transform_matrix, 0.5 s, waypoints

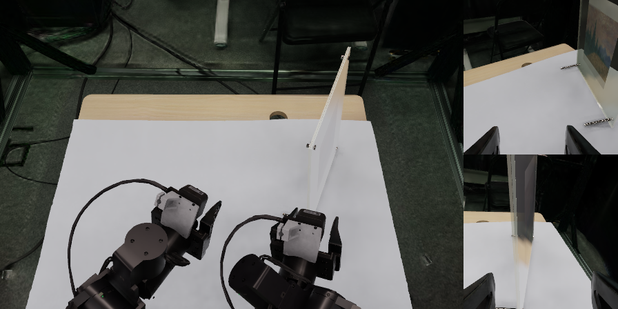R 239 -156 202, 90 -38 -20, -33 -91 24, 69. L 273 39 204, 83 -48 -28, -50 -87 1, 47. Camera -4 -15 849, 50 1 -86, 0 -100 -1
right matrix: 0.275 -0.328 0.904 0.239 0.152 -0.913 -0.378 -0.156 0.949 0.241 -0.201 0.202; gripper: 0.069
left matrix: 0.249 -0.499 0.830 0.273 -0.129 -0.866 -0.482 0.039 0.960 0.013 -0.280 0.204; gripper: 0.047

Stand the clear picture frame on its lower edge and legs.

right matrix: 0.417 -0.305 0.856 0.211 -0.126 -0.952 -0.277 -0.238 0.900 0.007 -0.436 0.237
left matrix: 0.277 -0.428 0.860 0.264 0.019 -0.893 -0.450 -0.074 0.961 0.141 -0.239 0.206; gripper: 0.053
